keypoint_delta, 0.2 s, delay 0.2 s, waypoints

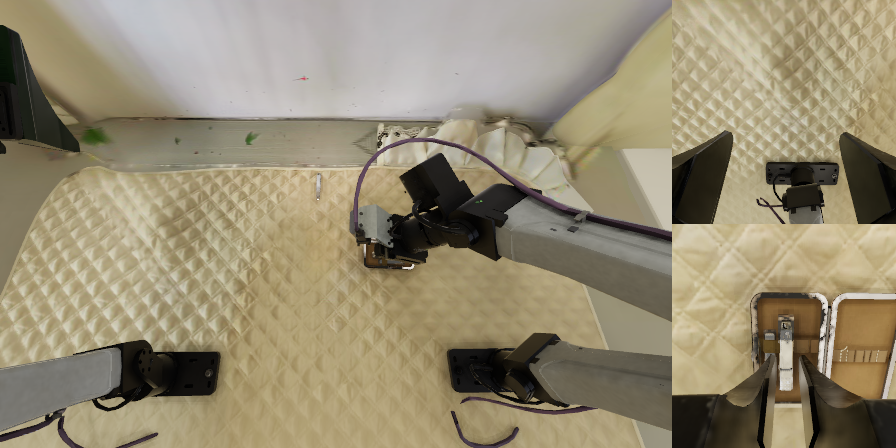R 114 529 158, -51 86 3, 4 -2 100, 18. L -362 255 213, 0 88 48, 100 0 2, 87. Camera 563, 1 92 39, 100 -1 0

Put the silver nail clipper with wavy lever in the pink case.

R499478501490495523491490513 L500500500
